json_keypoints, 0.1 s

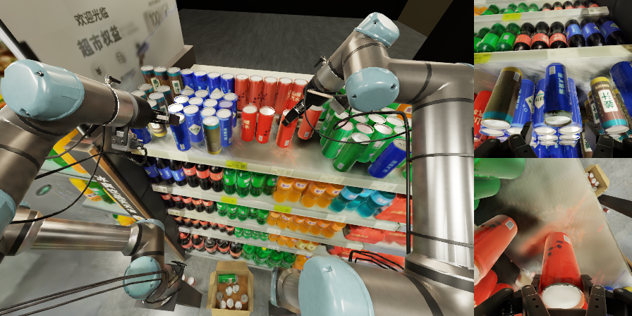R 450 -144 131, 26 33 -91, -78 62 0, 57. L 350 250 175, 73 -12 -67, 16 99 0, 72. Camera -79 5 502, 67 4 -75, 8 -100 2
{"right": {"points": [419.1, -184.0, 240.2, 480.8, -168.1, 131.4, 420.2, -120.1, 131.5]}, "left": {"points": [262.2, 264.1, 255.3, 357.7, 295.6, 175.2, 342.8, 204.6, 174.8]}}

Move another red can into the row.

{"right": {"points": [436.9, -170.4, 237.0, 482.6, -141.8, 128.3, 453.4, -118.9, 128.3]}, "left": {"points": [262.1, 264.2, 255.1, 357.7, 295.9, 175.1, 342.7, 204.5, 174.7]}}
